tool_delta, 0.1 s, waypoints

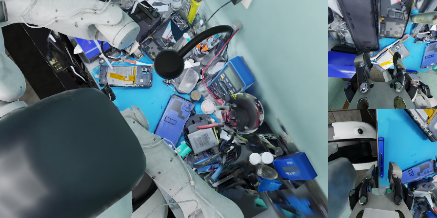R -114 1221 147, -10 98 16, 84 0 54, 36. L -97 1194 373, 9 99 7, 72 -2 -69, 61. Camera 1269, 0 99 16, 100 0 0

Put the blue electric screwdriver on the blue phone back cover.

R491495521500499500501 L500500500500500500499
